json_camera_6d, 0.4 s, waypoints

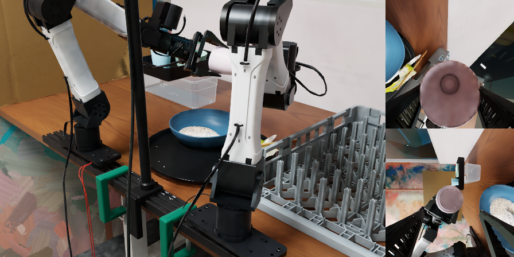R 135 -151 1169, -38 -33 86, 2 93 37, 93. L 77 -185 1235, 95 28 16, 29 -96 -1, 73. Camera 546, -1 -92 -40
{"right": {"position": [0.135, -0.151, 1.169], "rotation": [0.925, -0.156, 0.348, 0.019, 0.930, 0.367], "gripper": 0.093}, "left": {"position": [0.077, -0.185, 1.235], "rotation": [-0.148, -0.060, 0.987, 0.289, -0.957, -0.015], "gripper": 0.073}}

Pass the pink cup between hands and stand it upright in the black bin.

{"right": {"position": [0.142, -0.110, 1.140], "rotation": [0.908, -0.260, 0.328, 0.235, 0.965, 0.115], "gripper": 0.094}, "left": {"position": [0.030, -0.227, 1.291], "rotation": [-0.137, -0.331, 0.934, 0.528, -0.822, -0.214], "gripper": 0.055}}
